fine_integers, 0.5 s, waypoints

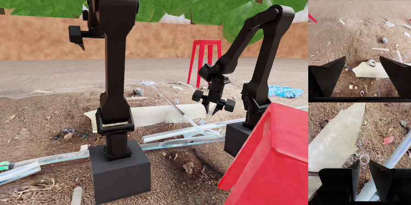R 255 -245 82, 39 -13 -91, -70 -68 -20, 18. L 355 250 378, 76 0 -64, 0 -100 -1, 86. Camera -484 335 372, 90 -36 -26, -37 -93 0
25516,-24527,8171,-27709,12361,-6526,1794,35529,24978,37759,-28440,22,-13219,8592

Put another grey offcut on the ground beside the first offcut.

25572,-25448,6750,-27659,12373,-6602,0,35532,24976,37772,-28437,25,-13225,8600
